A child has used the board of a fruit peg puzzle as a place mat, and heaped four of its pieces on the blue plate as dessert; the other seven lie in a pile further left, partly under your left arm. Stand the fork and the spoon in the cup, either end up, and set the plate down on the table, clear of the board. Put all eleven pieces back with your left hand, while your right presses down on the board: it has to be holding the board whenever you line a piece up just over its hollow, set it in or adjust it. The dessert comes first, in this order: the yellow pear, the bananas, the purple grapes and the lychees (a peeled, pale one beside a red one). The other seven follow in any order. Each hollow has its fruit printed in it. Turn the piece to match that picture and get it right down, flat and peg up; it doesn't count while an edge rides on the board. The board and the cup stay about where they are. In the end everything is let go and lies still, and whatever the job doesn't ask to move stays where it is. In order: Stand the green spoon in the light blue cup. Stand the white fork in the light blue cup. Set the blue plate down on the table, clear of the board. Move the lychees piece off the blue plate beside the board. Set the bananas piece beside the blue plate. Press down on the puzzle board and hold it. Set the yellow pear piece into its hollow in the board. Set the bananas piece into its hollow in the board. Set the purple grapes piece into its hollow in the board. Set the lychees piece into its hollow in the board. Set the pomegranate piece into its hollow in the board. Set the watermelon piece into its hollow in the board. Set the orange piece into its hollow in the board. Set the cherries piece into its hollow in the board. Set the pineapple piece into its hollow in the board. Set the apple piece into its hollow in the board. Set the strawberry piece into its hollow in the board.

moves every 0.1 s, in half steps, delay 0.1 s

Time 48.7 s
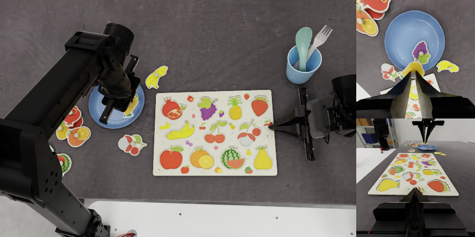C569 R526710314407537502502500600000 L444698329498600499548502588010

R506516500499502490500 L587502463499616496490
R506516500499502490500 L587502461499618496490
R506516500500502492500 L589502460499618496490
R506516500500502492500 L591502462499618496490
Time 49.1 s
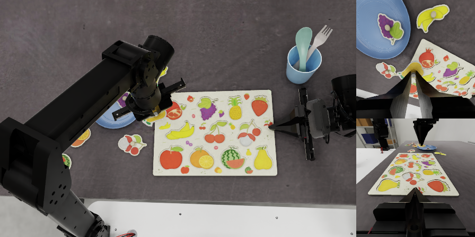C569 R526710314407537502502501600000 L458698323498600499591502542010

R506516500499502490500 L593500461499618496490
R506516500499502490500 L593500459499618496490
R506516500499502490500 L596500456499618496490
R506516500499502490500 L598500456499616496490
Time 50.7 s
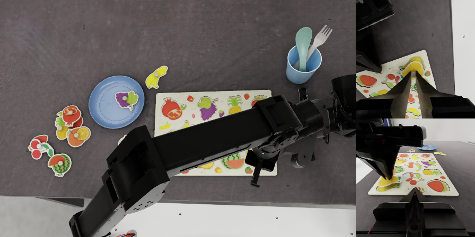C569 R526710314407537502502500600000 L518706296498600501466501406010

R506516500499502490500 L508504492
R506516500499502490500 L506504492
R506516500499502490500 L506504492
R506516500500502492500 L506504492
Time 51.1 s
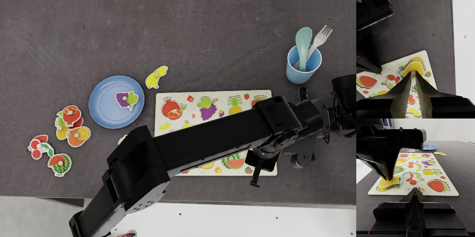C569 R526710314407537502502500600000 L519706296499600501465501406010

R506516500500502492500 L506502492
R506516500499502490500 L504502493
R506516500497502490500 L503502495
R506516500497502490500
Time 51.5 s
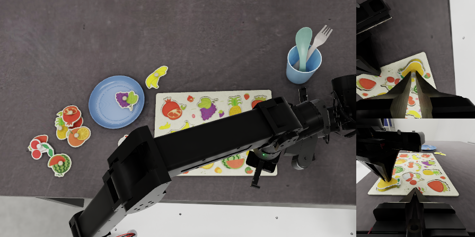C569 R526710314407537502502500600000 L519707296499600500464500407010

R506516500499502490500
R506516500500502492500
R506516500500502492500
R506516500499502490500 L501502498
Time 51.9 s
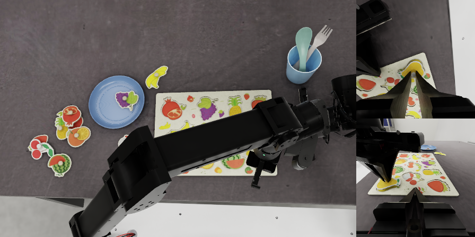C569 R526710314407537502502500600000 L519707295500600500464500407010

R506516500499502490500 L505504495
R506516500497502490500 L503504495
R506516500497502490500 L501506498
R506516500499502490500 L500506500
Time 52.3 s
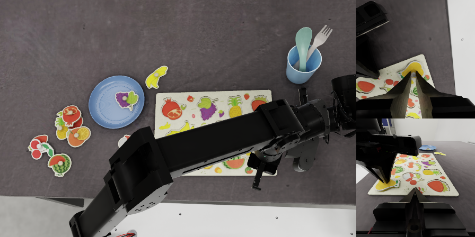C569 R526710314407537502502500600000 L520707295500600500463500407010

R506516500500502492500 L500508500
R506516500500502492500 L500508500
R506516500500502492500 L500508500
R506516500499502490500 L500506500
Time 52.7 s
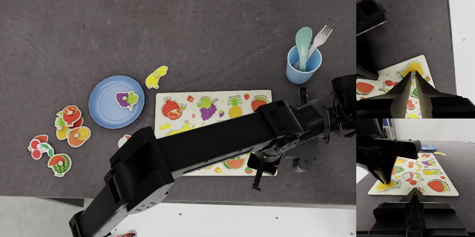C569 R526710314407537502502500600000 L520708295500600500463500407010

R506516500497502490500
R506516500497502490500
R506516500497502490500
R506516500500502492500
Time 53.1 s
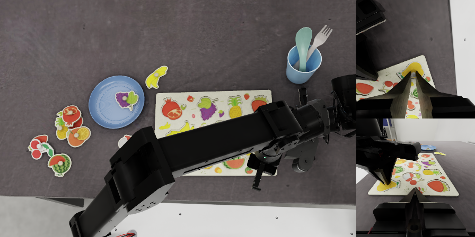C569 R526710314407537502502500600000 L520709295500600500463500407010

R506516500500502492500
R506516500500502492500
R506516500499502490500
R506516500499502490500
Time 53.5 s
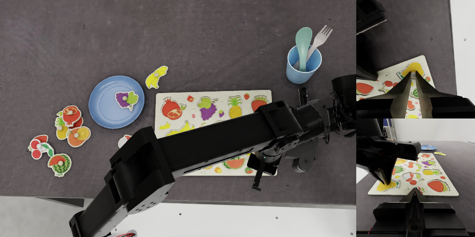C569 R526710314407537502502500600000 L520709295500600500463500407010

R506516500497502490500
R506516500497502490500
R506516500499502490500
R506516500500502492500
R506516500500502492500 L500500500500498500514
R506516500500502492500 L500502500500498500505
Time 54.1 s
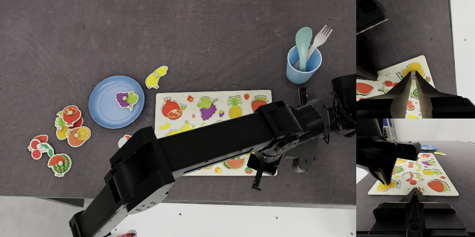C569 R526710314407537502502500600000 L520709295500600500464500407012

R506516500499502490500
R506516500499502490500 L498494501
R506516500497502490500 L498494501
R506516500497502490500 L498494501
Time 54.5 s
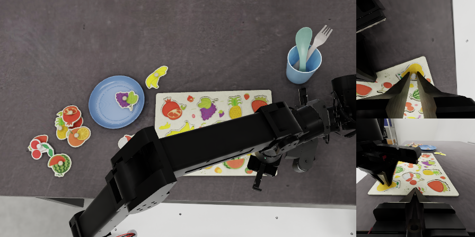C569 R526710314407537502502500600000 L520710295500600500465500406016

R506516500497502490500 L498496501
R506516500500502492500 L500494500500502500505
R506516500500502492500 L501494502500500500505
R506516500500502492500 L501488502500500500506
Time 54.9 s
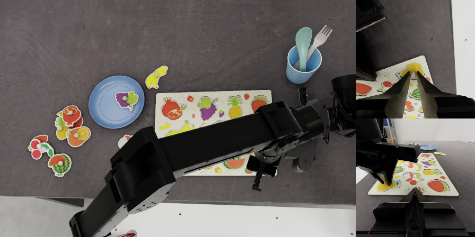C569 R526710314407537502502500600000 L520709295500600500465500406017

R506516500499502490500 L501484502
R506516500499502490500 L490458509
R506516500497502490500 L482436517499496498500
R506516500497502490500 L452438548500492500500
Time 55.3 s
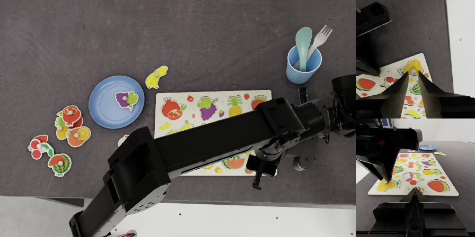C569 R526710314407537502502500600000 L519704295500600500465500406022

R506516500499502490500 L427454569500488500500
R506516500500502492500 L410480581501488502507
R506516500500502492500 L408494584501488502507
R506516500500502492500 L411502585501490502507
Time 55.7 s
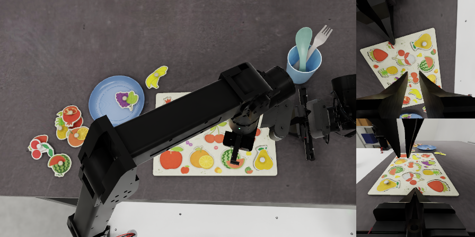C569 R526710314407537502502500600000 L505696308500600500474500403027

R506516500499502490500 L409502588502490499505
R506516500497502490500 L409502588502490499500
R506516500497502490500 L411500587502488499500
R506516500499502490500 L411502585501488502500
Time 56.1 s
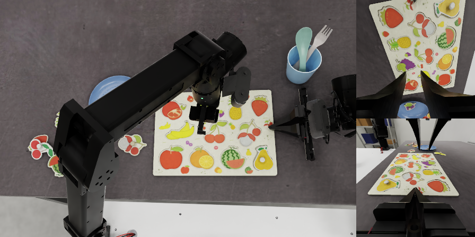C569 R526710314407537502502500600000 L488696325501600499483500401032

R506516500500502492500 L411500585501488502500
R506516500500502492500 L409504586501490502500
R506516500500502492500 L408506582501490502500
R506516500499502490500 L419518571501490502500
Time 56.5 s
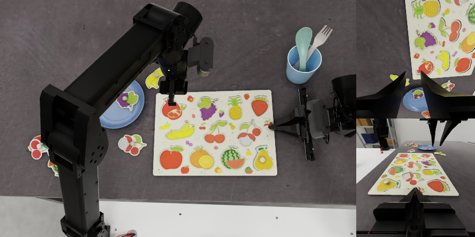C569 R526710314407537502502500600000 L471696341501600500494500400033

R506516500497502490500 L429530562501490502500
R506516500497502490500 L445538552501492502500
R506516500499502490500 L456540545501494502500
R506516500500502492500 L477524524
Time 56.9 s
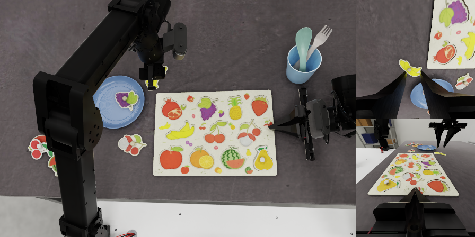C569 R526710314407537502502500600000 L458701352500600500501500400033

R506516500500502492500 L490510511
R506516500499502490500 L499502504
R506516500497502490500 L499502504
R506516500497502490500
R506516500499502490500
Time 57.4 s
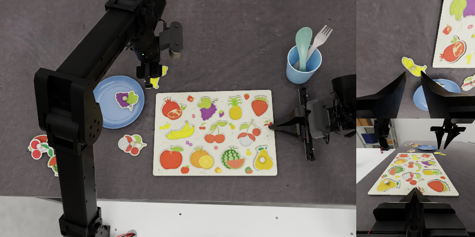C569 R526710314407537502502500600000 L456703354500600500502500400033

R506516500500502492500
R506516500500502492500
R506516500499502490500
R506516500499502490500
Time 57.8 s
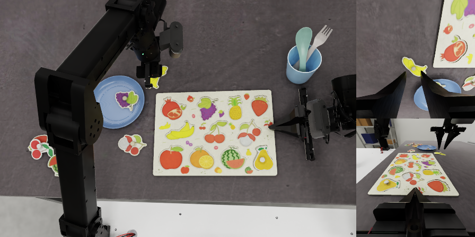C569 R526710314407537502502500600000 L456704355500600500501500400033

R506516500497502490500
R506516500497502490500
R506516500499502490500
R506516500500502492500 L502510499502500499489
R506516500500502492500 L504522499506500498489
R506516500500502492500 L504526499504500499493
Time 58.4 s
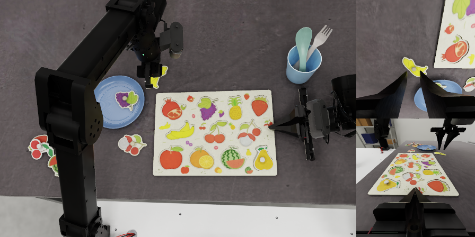C569 R526710314407537502502500600000 L456705355500600501501501400026

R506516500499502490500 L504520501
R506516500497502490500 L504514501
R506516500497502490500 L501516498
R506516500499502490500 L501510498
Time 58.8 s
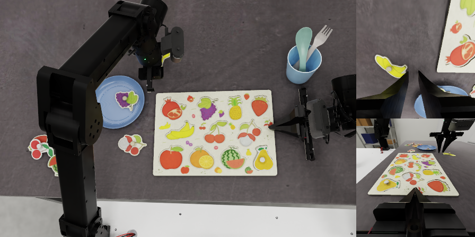C569 R526710314407537502502500600000 L456709355500600502501502400022

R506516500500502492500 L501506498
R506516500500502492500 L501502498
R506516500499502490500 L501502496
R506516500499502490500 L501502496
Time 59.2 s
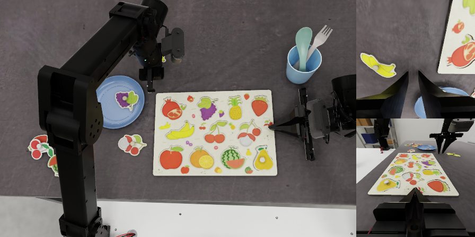C569 R526710314407537502502500600000 L456709355500600502501502400022

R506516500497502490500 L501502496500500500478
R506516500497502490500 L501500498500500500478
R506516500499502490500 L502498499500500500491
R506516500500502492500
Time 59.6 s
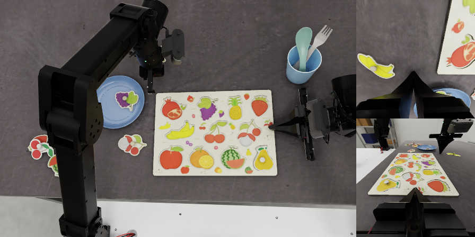C569 R526710314407537502502500600000 L456710354500600502501502400000

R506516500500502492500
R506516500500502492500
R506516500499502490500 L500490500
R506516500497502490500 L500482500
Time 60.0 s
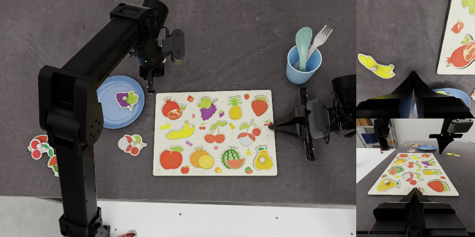C569 R526710314407537502502500600000 L456710354500600502501502400000

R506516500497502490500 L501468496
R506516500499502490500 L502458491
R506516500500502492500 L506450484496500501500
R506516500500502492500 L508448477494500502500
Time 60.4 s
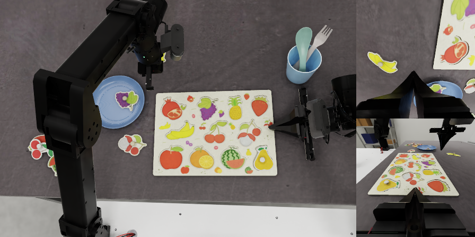C569 R526710314407537502502500600000 L457703354500600502501502400000

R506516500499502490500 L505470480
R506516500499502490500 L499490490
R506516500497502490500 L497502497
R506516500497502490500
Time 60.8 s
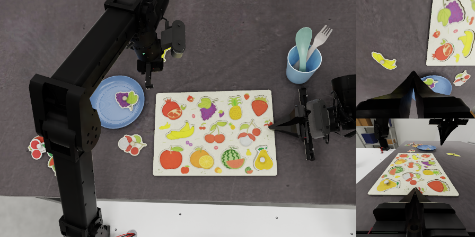C569 R526710314407537502502500600000 L458698351500600501500501400000

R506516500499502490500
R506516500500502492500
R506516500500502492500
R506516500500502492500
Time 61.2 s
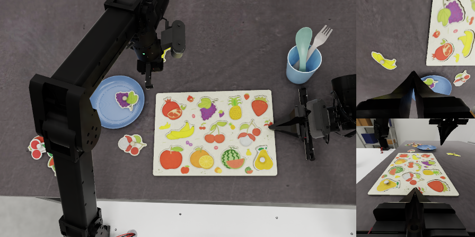C569 R526710314407537502502500600000 L458698351500600501500501400000

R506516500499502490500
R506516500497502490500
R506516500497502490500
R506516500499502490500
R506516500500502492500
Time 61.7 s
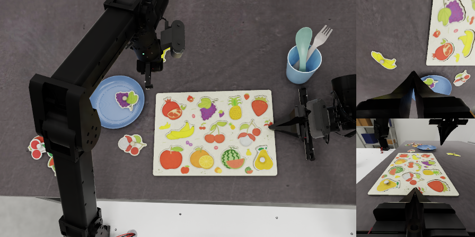C569 R526710314407537502502500600000 L458698351500600500501500400000

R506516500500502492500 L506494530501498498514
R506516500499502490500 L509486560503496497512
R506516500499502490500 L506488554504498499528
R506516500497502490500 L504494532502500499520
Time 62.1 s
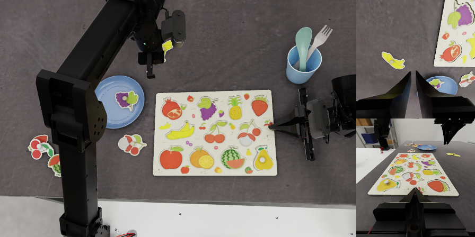C569 R526710314407537502502500600000 L459697359501600502502502400016

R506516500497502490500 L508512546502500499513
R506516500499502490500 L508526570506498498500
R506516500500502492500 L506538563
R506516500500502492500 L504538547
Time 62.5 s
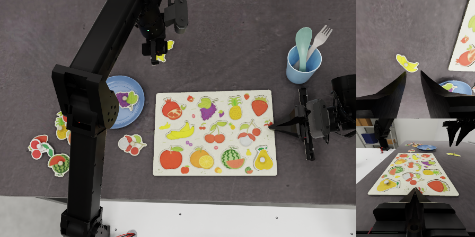C569 R526710314407537502502500600000 L460700369501600505504505400033

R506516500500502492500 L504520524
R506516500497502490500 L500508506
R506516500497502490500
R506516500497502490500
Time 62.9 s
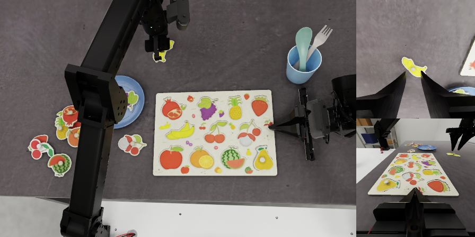C569 R526710314407537502502500600000 L460704373501600504504504400033

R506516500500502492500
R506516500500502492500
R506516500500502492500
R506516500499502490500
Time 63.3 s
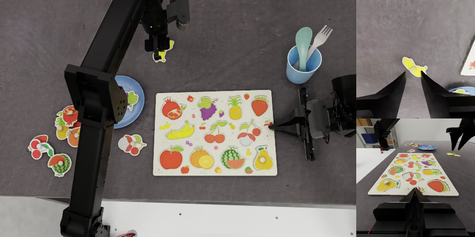C569 R526710314407537502502500600000 L460704374501600505504505400033

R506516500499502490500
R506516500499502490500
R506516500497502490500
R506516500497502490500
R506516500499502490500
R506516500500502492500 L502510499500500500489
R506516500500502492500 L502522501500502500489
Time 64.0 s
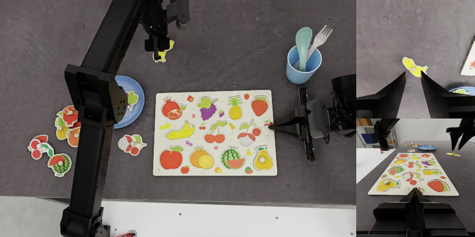C569 R526710314407537502502500600000 L460704374501600504504504400031

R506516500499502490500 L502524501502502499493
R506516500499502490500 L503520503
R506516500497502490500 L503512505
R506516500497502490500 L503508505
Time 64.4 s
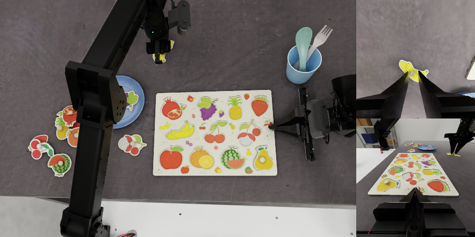C569 R526710314407537502502500600000 L460709373501600504503504400022

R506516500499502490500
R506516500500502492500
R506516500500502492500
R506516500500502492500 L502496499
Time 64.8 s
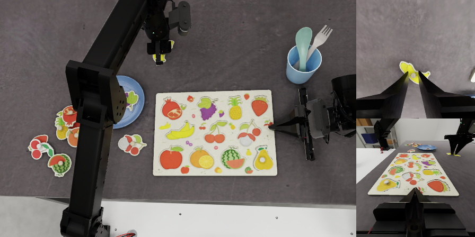C569 R526710314407537502502500600000 L461710374501600505503505400022

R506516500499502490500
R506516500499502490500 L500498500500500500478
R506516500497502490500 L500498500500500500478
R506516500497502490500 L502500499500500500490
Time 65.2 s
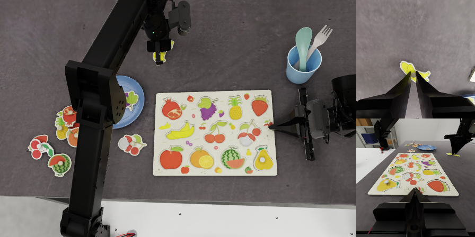C569 R526710314407537502502500600000 L461710374501600505503505400011

R506516500499502490500 L500500500500500500490
R506516500500502492500 L500500500500500500490
R506516500500502492500 L500492500
R506516500500502492500 L500484500
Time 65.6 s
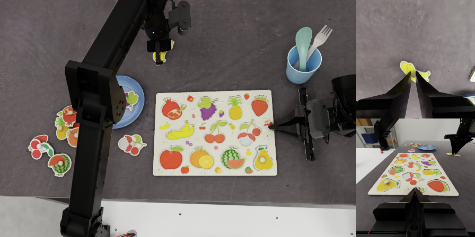C569 R526710314407537502502500600000 L461709374501600505503505400011

R506516500497502490500 L500470494498500501490
R506516500497502490500 L501464489
R506516500499502490500 L503458479492500502490
R506516500500502492500 L503456472490498503490
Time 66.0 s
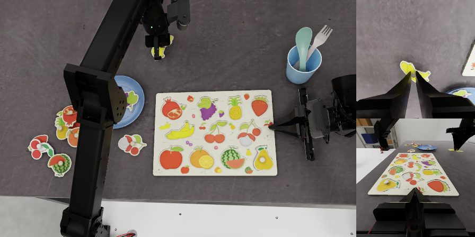C569 R526710314407537502502500600000 L461703374502600506502506400011

R506516500500502492500 L500476475490498503490
R506516500499502490500 L498496484492498502490
R506516500499502490500 L498506492
R506516500499502490500 L499504496
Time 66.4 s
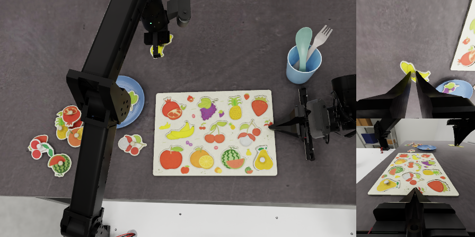C569 R526710314407537502502500600000 L461698371501600503502503400011

R506516500497502490500
R506516500499502490500 L499504498
R506516500499502490500 L499504498
R506516500499502490500
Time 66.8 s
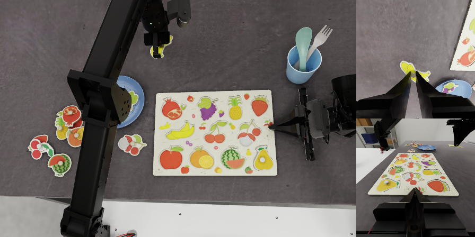C569 R526710314407537502502500600000 L461698371500600502503502400011

R506516500499502490500
R506516500500502492500
R506516500500502492500
R506516500500502492500
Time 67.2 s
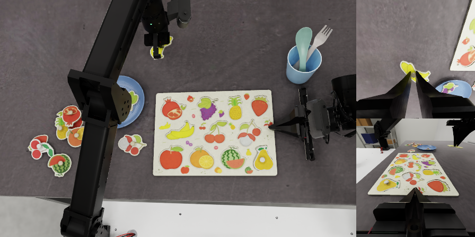C569 R526710314407537502502500600000 L461698371500600501503501400011

R506516500497502490500
R506516500497502490500 L507500463500456500490
R506516500497502490500 L516500426500414500490
R506516500500502492500 L524492427506388498490
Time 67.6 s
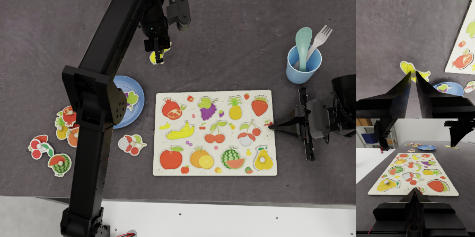C569 R526710314407537502502500600000 L461699365499600498519498402011

R506516500500502492500 L524496440508380498490
R506516500500502492500 L514502443504378499490
R506516500499502490500 L513500441502376501490
R506516500497502490500 L517498440502378501490
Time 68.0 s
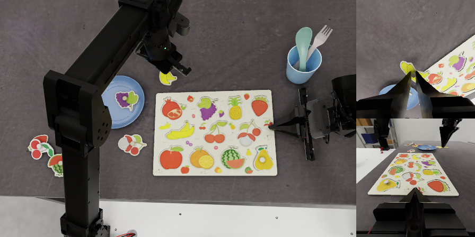C569 R526710314407537502502500600000 L464699351499600499580500440011

R506516500497502490500 L517498438502378501490
R506516500497502490500 L514498436502376501490
R506516500499502490500 L512498437503376503490
R506516500500502492500 L512498437503378505490
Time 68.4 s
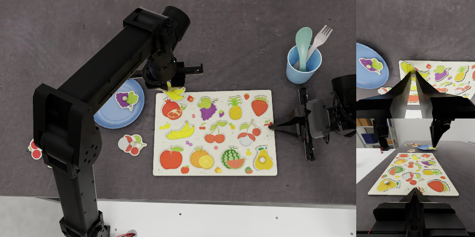C569 R526710314407537502502500600000 L467699337499600497599501511011

R506516500500502492500 L514500434503380505490
R506516500500502492500 L514510426503394505490
R506516500499502490500 L513518422503408505490
R506516500499502490500 L512528435505436503490
